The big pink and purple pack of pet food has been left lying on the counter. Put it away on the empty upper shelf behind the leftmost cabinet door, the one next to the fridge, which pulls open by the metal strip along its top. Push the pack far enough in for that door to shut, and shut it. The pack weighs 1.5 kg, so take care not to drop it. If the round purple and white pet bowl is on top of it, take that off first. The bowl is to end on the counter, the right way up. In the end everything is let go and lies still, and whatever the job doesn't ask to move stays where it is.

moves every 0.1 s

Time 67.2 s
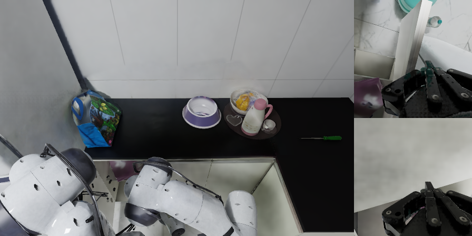C548 R486810387478546586512589456000e481664318 L372765337483599500408484465000e432610295

R500500500501500500540 L507500501
R500500500500500500540 L513501502
R500501499500500500540 L519500504
R499501499500500500540 L519499503501500500500
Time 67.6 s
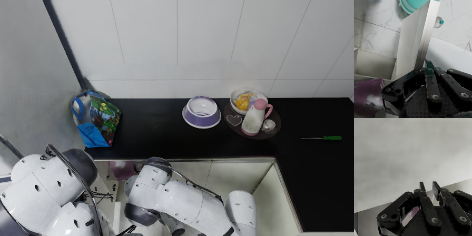C548 R486810387478546586512589456027e481664318 L377765338483599500407484466000e433609295

R499501500500500500540 L525499504502502500500
R500501500500500500540 L529500504502503499500
R500501500500500500540 L533500507502503498500
R500501500500500500537 L534500509502504498500
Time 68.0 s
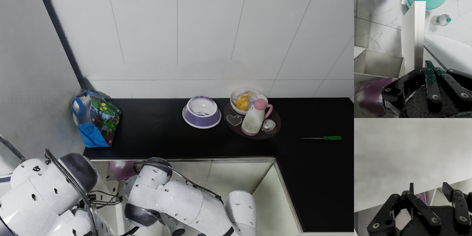C548 R486810387478545586512589456064e481664318 L389765340485599503406487470000e435608291

R500500500500500500527 L529499509502503499500
R500500500500500500518 L528500511502503499500
R500500500500500500509 L529499515502503499500
L533500517503503499500
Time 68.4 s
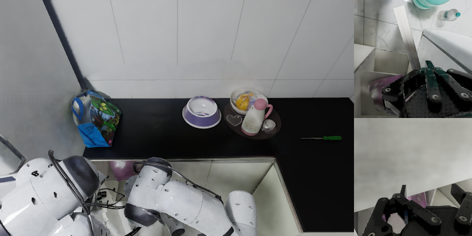C548 R486810387478545586512589456087e481664318 L402765345487599507404489474000e436608290

L523500511502502499500
L519500512502503499500
L522500517502504499500
L531501523502504499500
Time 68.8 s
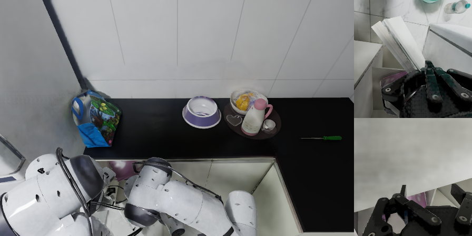C548 R486810387478545586512589456087e481664318 L412765352489599511403491479000e438608292

L520502515
L516501518501502499500
L519500522502503499500
L526501527502504499500
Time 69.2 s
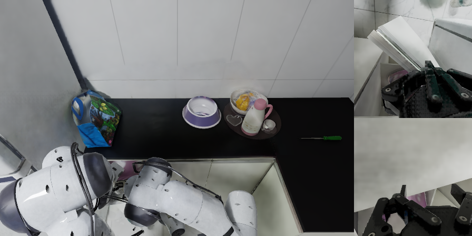C548 R486810387478545586512589456087e481664318 L420766360491599514402493483000e441608296

L517502519
L513501520501502499500
L513500525502503498500
L519500532503504498500
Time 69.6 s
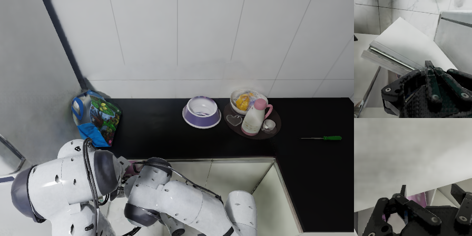C548 R486810387478545586512589456087e481664318 L427766370493598517401495487000e444610302

L513502521501503499500
L510501523502503499500
L509500528502503499500
L512500536502504499500
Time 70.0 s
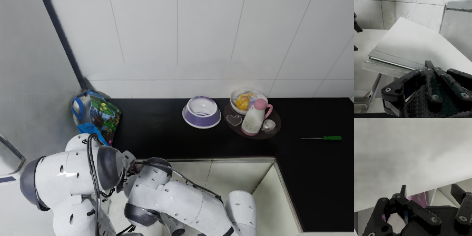C548 R486810387478545586512589456087e481664318 L431766378495598520400496491000e444611306

L509502524
L506500521501502499500
L503500519501502499500
L504500523502502499500
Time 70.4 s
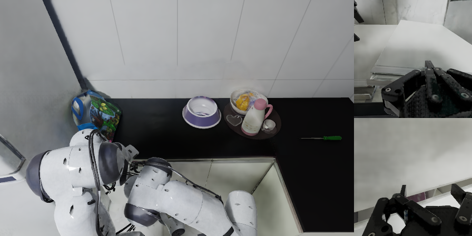C548 R486810387478545586512589456087e481664318 L435766388496597522400498495000e443614311

L504501519501502499500
L502500510
L500499508
L501499509500501499500
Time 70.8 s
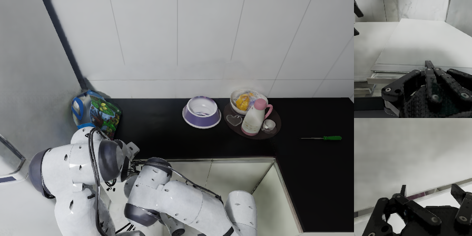C548 R486810387478545586512589456087e481664318 L436767394498597523400499497000e442615314

L502500511
L500500507
L500500505500501500500
L500499506
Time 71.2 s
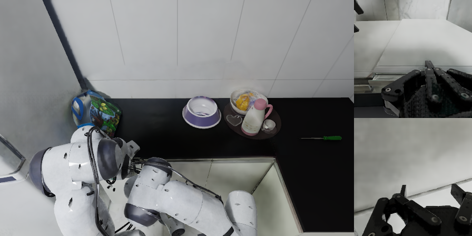C548 R486810387478545586512589456087e481664318 L436767397499597523400499498000e441616316

L501499509
L501500509501501500500
L501500506
L500499505
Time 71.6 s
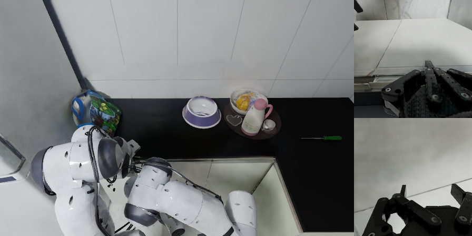C548 R486810387478545586512589456087e481664318 L436768398499597523400499498000e441617317

L500498505
L500498505
L500498505
L500498505
L500498505
L500498505
L499487489501500500540
L498477473501500500540
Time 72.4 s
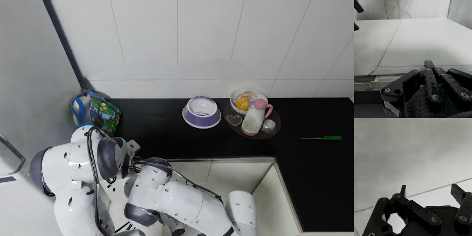C548 R486810387478545586512589456087e481664318 L436765396499597524400499498007e441616314

L495465463500500500540
Re500500500 L495476477500500500540e509484464
L496476484499501500540
L497471483500501499540
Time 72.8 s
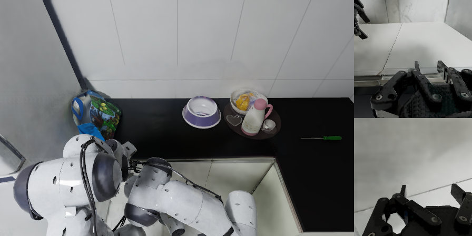C548 R486810387478545586512589456087e481664318 L434755386499597524400500498046e447609297

L492457475500500500540
L494454474500500500537
L495459477499500500527
L494478487499501500518
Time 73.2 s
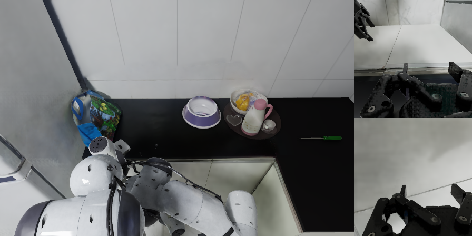C548 R486810387478545586512589456087e481664318 L431739378499597525400499498079e461606276

L499494495499501500508
L501504501
L499501502
L499498501
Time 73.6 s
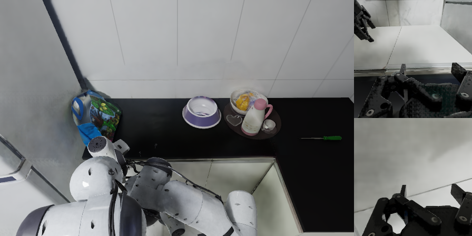C548 R486810387478545586512589456087e481664318 L431738377499597524400499499087e462606274

hold
hold
hold
hold
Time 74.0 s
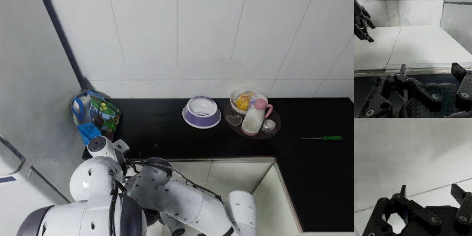C548 R486810387478545586512589456087e481664318 L431737377499597524400499499087e462606274

hold
hold
hold
hold
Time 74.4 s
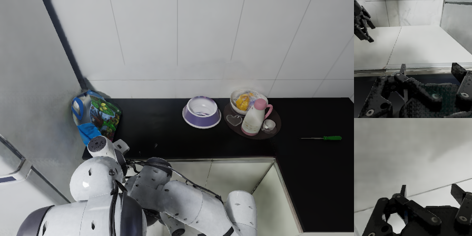C548 R486810387478545586512589456087e481664318 L431737377499597524400499499087e462606274

hold
hold
hold
hold
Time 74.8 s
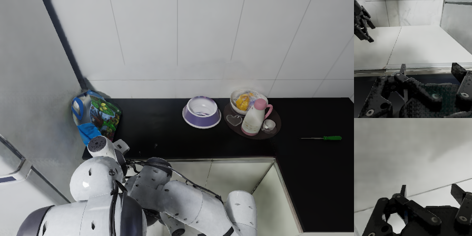C548 R486810387478545586512589456087e481664318 L431737377499597524400499499087e462606274

hold
hold
hold
hold
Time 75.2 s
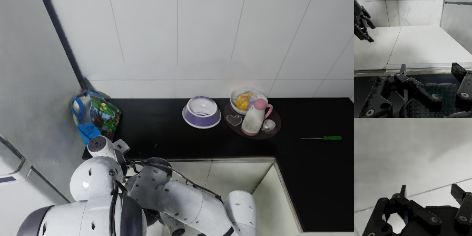C548 R486810387478545586512589456087e481664318 L431737377499597524400499499087e462606274

done
